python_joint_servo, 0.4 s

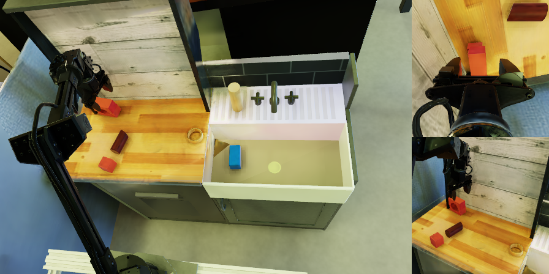R joints 25 45 -29 9 66 -56, 418 212 98, 5 16 -99, -97 23 -1, 55. Camera 11 -251 700, 44 24 -87, 15 -97 -19
arm.servo_j([0.432, 0.789, -0.509, 0.164, 1.157, -0.974])
arm.gripper.move(0.055)

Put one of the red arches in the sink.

arm.servo_j([0.461, 0.837, -0.586, 0.153, 1.193, -0.986])
arm.gripper.move(0.056)
